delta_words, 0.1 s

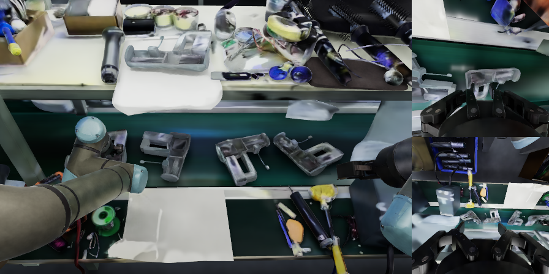R 347 524 383, -1 88 48, -100 1 -3, 87. L -349 864 711, -16 88 46, -99 -12 -12, 41. Camera 952, 2 73 68, 100 -2 0

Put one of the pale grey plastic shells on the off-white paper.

L left 19 down 44 away 58 tipnear 8 ccw 1 tipright 4 close 1
